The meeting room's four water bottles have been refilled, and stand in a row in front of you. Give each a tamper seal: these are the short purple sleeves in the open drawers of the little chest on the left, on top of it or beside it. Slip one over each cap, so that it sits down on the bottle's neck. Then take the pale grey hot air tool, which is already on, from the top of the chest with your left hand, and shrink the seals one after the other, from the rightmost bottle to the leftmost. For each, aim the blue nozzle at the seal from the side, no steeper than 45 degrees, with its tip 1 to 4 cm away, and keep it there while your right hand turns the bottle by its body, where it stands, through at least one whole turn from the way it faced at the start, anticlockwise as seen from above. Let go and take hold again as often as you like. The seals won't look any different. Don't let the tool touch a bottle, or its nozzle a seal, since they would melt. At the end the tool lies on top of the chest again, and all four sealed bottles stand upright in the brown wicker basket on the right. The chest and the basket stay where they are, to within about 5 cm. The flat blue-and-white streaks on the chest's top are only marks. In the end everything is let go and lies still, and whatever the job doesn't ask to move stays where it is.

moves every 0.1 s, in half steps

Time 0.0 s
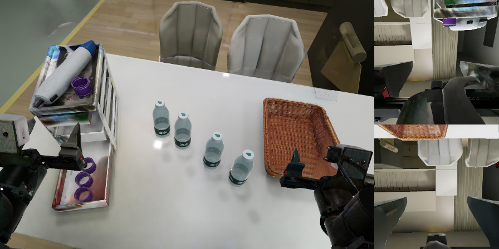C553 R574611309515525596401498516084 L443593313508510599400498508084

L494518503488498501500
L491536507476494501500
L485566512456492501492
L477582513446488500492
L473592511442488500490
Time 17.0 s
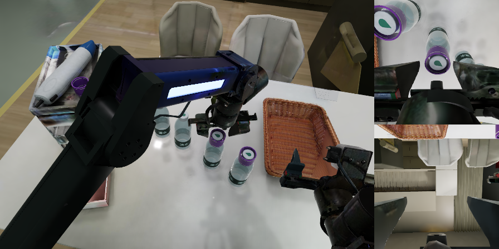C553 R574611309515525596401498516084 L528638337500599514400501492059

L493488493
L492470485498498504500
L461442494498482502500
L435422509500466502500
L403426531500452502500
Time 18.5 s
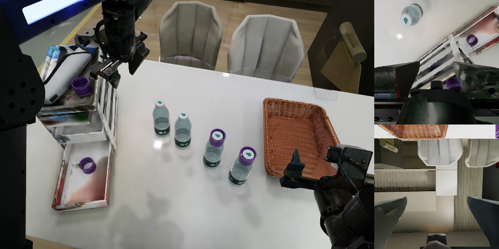C553 R574611309515525596401498516084 L462604355483598509452500412060

L361460513503438514505
L372474510502442514500
L384488508499448512500
L430512502499468508500
L467526495499486506500
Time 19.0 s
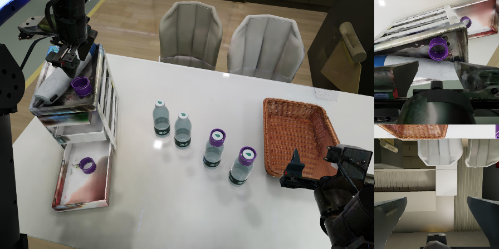C553 R574611309515525596401498516084 L437601358474597503489500401064

L494520497
hold
L496496498
L496496498
L498498496
L498498496
L496498496
L496496496
L496496496
L496496496
L496498496
L496498496
L498498496
L492516499
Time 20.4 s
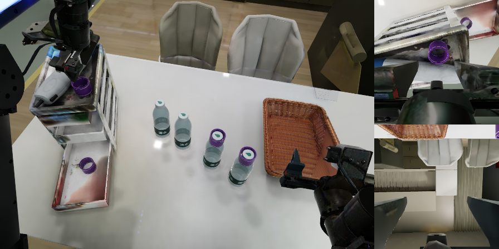C553 R574611309515525596401498516084 L437603358474596503489500401064

L486534502498502504500
L484548504
L482552502
L486540500
L490524499500500504500
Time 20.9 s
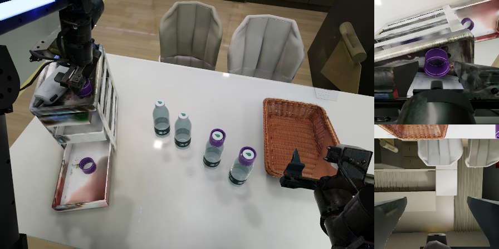C553 R574611309515525596401498516084 L435614357473596502488499401064

L494508503500500502482
L496504502502498500482
L496502500500498500473
L498502500500498500482
L502484496498500500487
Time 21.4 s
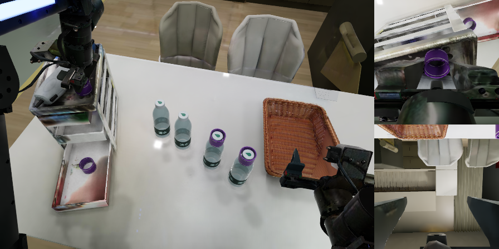C553 R574611309515525596401498516084 L435614358473596503489500401043

L503466494498500500487
L541456490498516500487
L579454487498530500490
L620474491498548500490
L632498492500554502490
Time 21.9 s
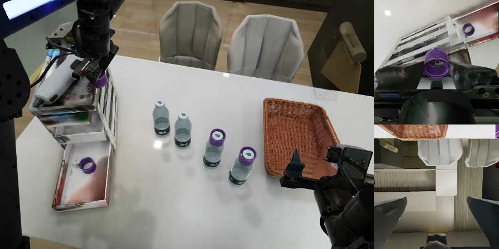C553 R574611309515525596401498516084 L451606357475596509469501405043

L632522492498554502490
L630530496500554502490
L627540498500554502490
L625546499500554502490
L625550499500556502490
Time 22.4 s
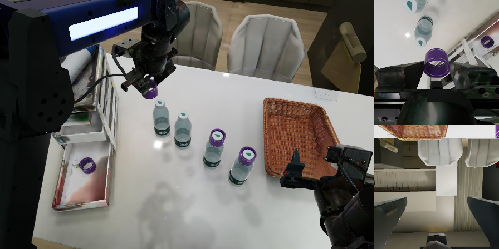C553 R574611309515525596401498516084 L483614355481596519432501427043

L627552498500558502490
L606556497500548502490
L582560497500536502490
L542548497500520500490
L510534501500508500490
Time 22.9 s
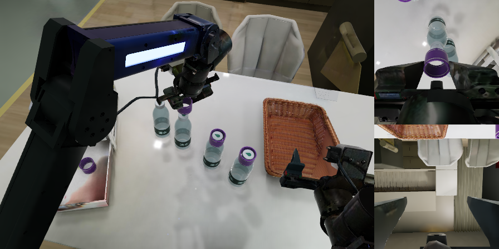C553 R574611309515525596401498516084 L503626353487596524413500451043

L498518502
L498508502
L500504502
L498504500
L498504500
L498504500
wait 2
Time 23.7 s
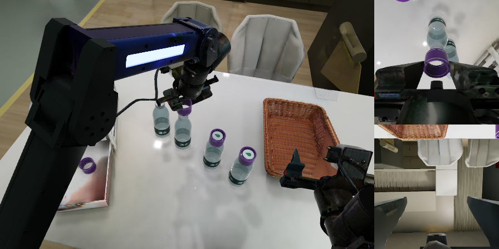C553 R574611309515525596401498516084 L503627353487596524413500451043

hold
hold
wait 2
L500512502
L500520504
L498528504
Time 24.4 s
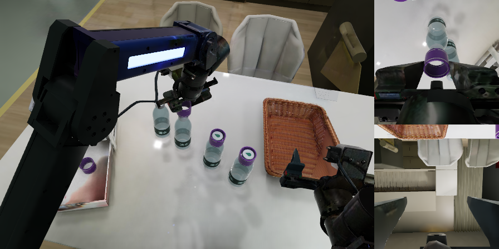C553 R574611309515525596401498516084 L503630354487596524413500451043

L499530506
L499536506
L500542502
L500536500
L502526500
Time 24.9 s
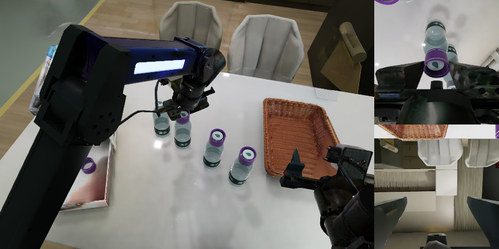C553 R574611309515525596401498516084 L502639354487596523413500451043

L504510500500500500518
L504502500500500500518
L502498500500500500513
L502496500
L505476493
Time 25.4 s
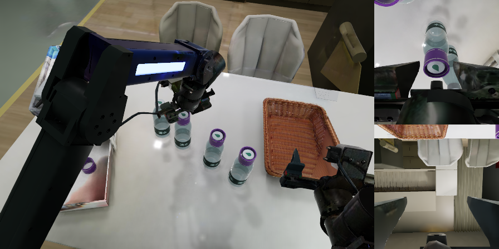C553 R574611309515525596401498516084 L502640354486596523413499451059

L509456487
L481442472510490499500
L457438458518484500500
L429464453522484502500
L415488455524486501500
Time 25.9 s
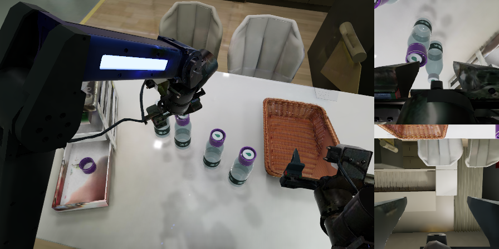C553 R574611309515525596401498516084 L493632344484594529416502446059

L405514456525500503500
L399524463525510503500
L394536469523522508500
L395542473523530508500
L393544475523534510500
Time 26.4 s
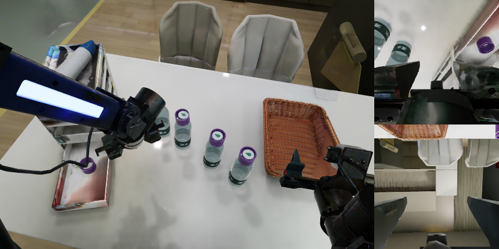C553 R574611309515525596401498516084 L465642330482589542410503457059

L393540479523536508500
L394532485525540507500
L390524492527540507500
L392514502527538507500
L392512508525534507500
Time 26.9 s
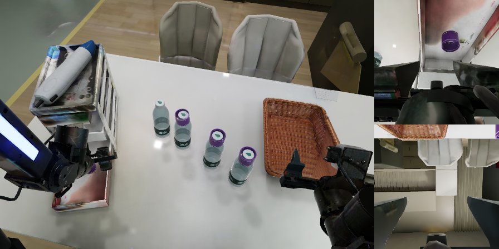C553 R574611309515525596401498516084 L435653323489582556402501479059

L435516511517522504500
L475522511508510501500
L503512512504506498500
L505498510
L505492510506502499500
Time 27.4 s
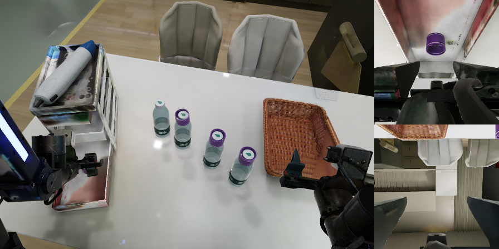C553 R574611309515525596401498516084 L429657323490580559401500484059

L505492508
L503492508
L503494506
L505494506
L505494506
L505494506
L505494506
L505492506
L505492506
L503494506
L502494504
L504494504
L505508513506502497500
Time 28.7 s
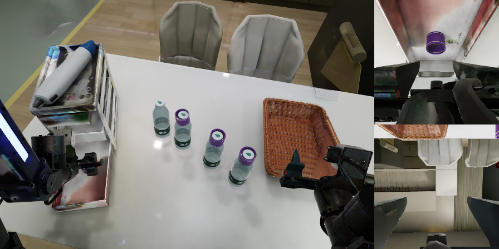C553 R574611309515525596401498516084 L429657324490580560401500484059

L504520522508504497500
L497534528508500499500
L489542531506494503500
L489544527504494504500
L494538521
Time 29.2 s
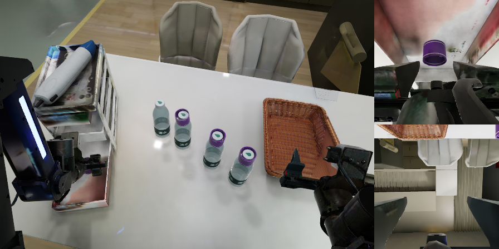C553 R574611309515525596401498516084 L427668329489579561401498484059

L500526514
L499516510502500500500
L505508506500502498487
L510504499499504494487
L510502495499504494475
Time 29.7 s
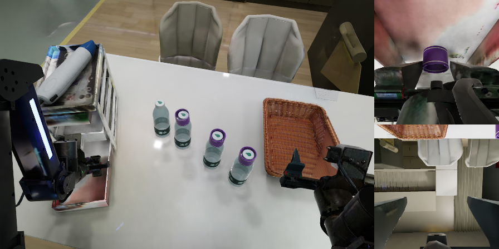C553 R574611309515525596401498516084 L428672330490579561401499484045

L508502497500502496482
L505484491498502498487
L506470483498502498487
L530436481502512496487
L553412484503520494490
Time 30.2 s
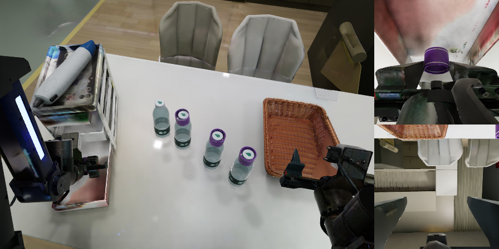C553 R574611309515525596401498516084 L430663327493579561401500487043

L580400491507532489490
L594404492507540489490
L598408493503546490490
L597408500499548492490
L594410512496552498490
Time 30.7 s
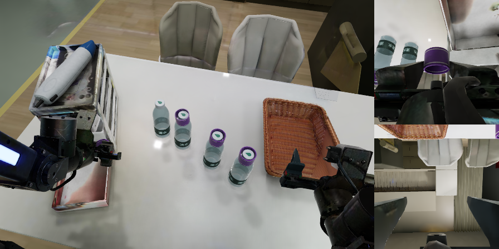C553 R574611309515525596401498516084 L452639329518575564402506521043

L591410522492556505490
L589412539491564511490
L588414549490570515490
L583436559494576515490
L579456564495582511490
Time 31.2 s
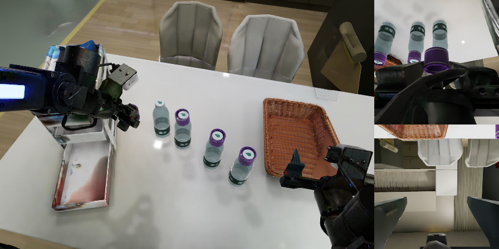C553 R574611309515525596401498516084 L472620343539580545425500566043

L567486565496584502490
L562500568498584496490
L549512561497576494490
L544514556499570492490
L535520548499554492490
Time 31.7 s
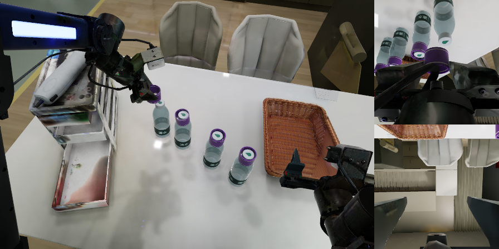C553 R574611309515525596401498516084 L484622362557580516473500596043

L529528541499542494490
L518526518497524494490
L512522499497512494490
L508506495497504494490
L508498497499502494490
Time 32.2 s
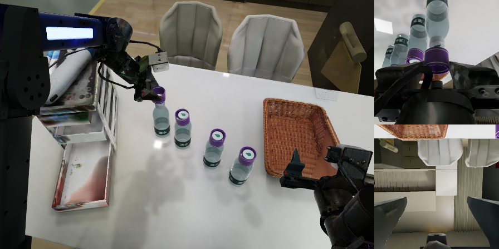C553 R574611309515525596401498516084 L486628366559580508487500599043

L508496497497502494490
L508494497497502494490
L508494497497502494490
L508494495497502494490
L508494495497502494490
L508494495497502494490
L508494495497500494490
L508494497497500494490
L508494497497500494490
L508494495497500494490
L508494497497500494490
L512500497497500490490
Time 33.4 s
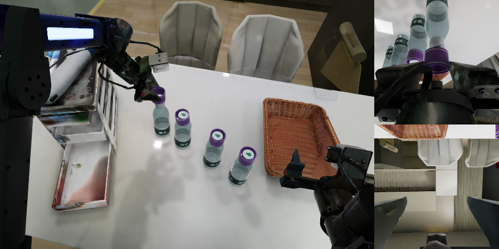C553 R574611309515525596401498516084 L486628366559580507487500599043

L516506500497500486490
L516518498497500488490
L512524497497500492490
L508530497497500494490
L508532499497500494490
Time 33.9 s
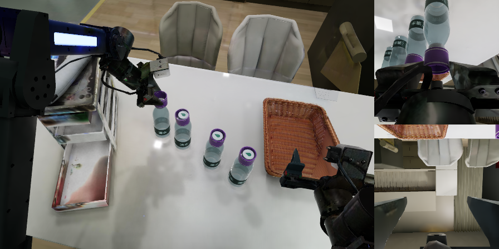C553 R574611309515525596401498516084 L487634366561579507488500599043

L510528497495500494490
L510518495495500494490
L504508496498500496518
L498506498500500500518
L498504498500500500513
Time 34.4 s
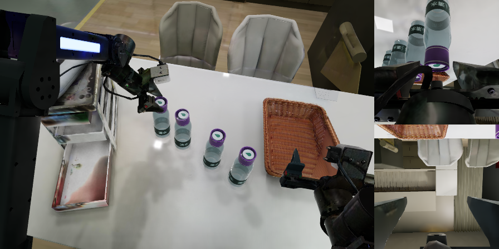C553 R574611309515525596401498516084 L487639366561579507487501599059

hold
L493478495498500498500
L487458489496500498500
L450432499491482511505
L417414513489464525505
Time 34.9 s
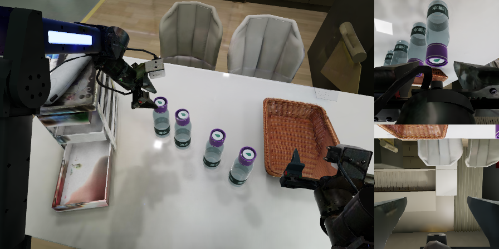C553 R574611309515525596401498516084 L480632366556583509482502598062

L390408520483444532510
L379412517481432532508
L382414505480426524511
L387408496484424518507
L385408492487422511509
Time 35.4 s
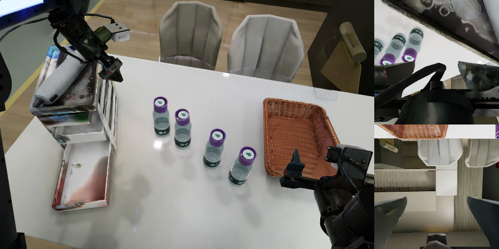C553 R574611309515525596401498516084 L452611370527594522433502575078

L381414493489420509506
L377446493489422507500
L377474495488426505500
L407492498490448503500
L437502499494466501500
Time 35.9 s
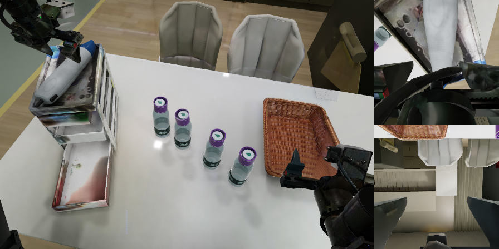C553 R574611309515525596401498516084 L424601370508597525405500531082

L476502499496484498500
L498498500500494498500
L504496500
L504498500
L504494502
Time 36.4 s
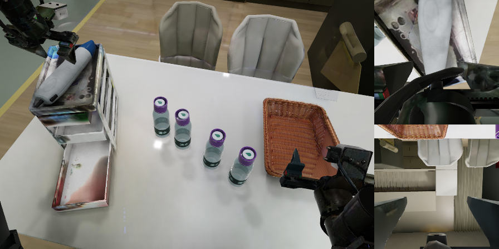C553 R574611309515525596401498516084 L422602370507597524404500527082

L504494502
L504494502
L504494502
L504494502
L504494502
